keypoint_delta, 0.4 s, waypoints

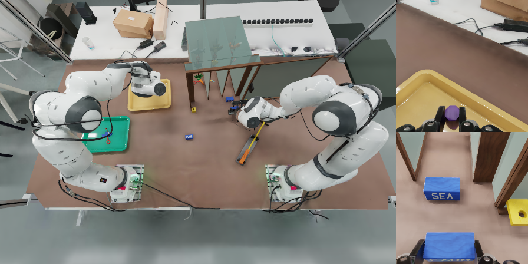R 262 1021 520, -7 78 62, 99 -2 13, 56. L -385 917 684, -49 63 60, 76 -1 65, 17. Camera 1051, -1 95 32, 100 2 0

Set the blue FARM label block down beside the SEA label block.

R496510507537497508456500497 L500500500487500489513500511
